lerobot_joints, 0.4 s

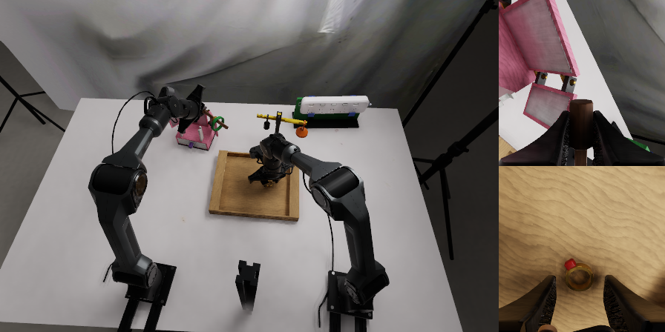R joints 34 125 -91 -2 59 10, 350 -58 33, -1 0 -100, 42 -91 0, 37. L joints -1 113 -92 -19 33 -53, 519 187 209, 65 -26 -71, 58 -44 69, 17. Camera -119 -6 930, 51 2 -86, 5 -100 0
{"right_j1.pos": 34.0, "right_j2.pos": 125.1, "right_j3.pos": -90.6, "right_j4.pos": -1.5, "right_j5.pos": 59.1, "right_j6.pos": 10.2, "right_grip.pos": 37, "left_j1.pos": -1.3, "left_j2.pos": 112.9, "left_j3.pos": -91.9, "left_j4.pos": -18.9, "left_j5.pos": 32.5, "left_j6.pos": -53.4, "left_grip.pos": 17}

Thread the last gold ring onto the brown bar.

{"right_j1.pos": 34.1, "right_j2.pos": 126.3, "right_j3.pos": -89.0, "right_j4.pos": -1.7, "right_j5.pos": 56.0, "right_j6.pos": 10.0, "right_grip.pos": 37, "left_j1.pos": -1.3, "left_j2.pos": 112.9, "left_j3.pos": -91.9, "left_j4.pos": -18.9, "left_j5.pos": 32.5, "left_j6.pos": -53.4, "left_grip.pos": 0}
